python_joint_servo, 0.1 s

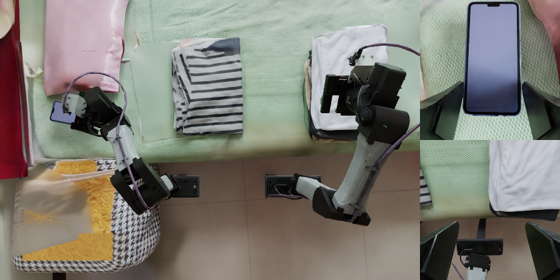R joints -11 85 111 -87 -5 -10, 272 -277 298, 50 -1 -87, 0 -100 1, 87. L joints 34 90 46 3 -41 -23, 256 523 76, 11 87 -49, 98 -18 -10, 76. Camera 112 85 1138, 6 0 -100, 0 -100 0
right.servo_j([-0.196, 1.475, 1.942, -1.523, -0.084, -0.182])
right.gripper.move(0.087)
left.servo_j([0.586, 1.573, 0.802, 0.059, -0.722, -0.405])
left.gripper.move(0.076)

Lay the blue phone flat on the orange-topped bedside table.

left.servo_j([0.590, 1.532, 0.841, 0.009, -0.717, -0.404])
left.gripper.move(0.060)
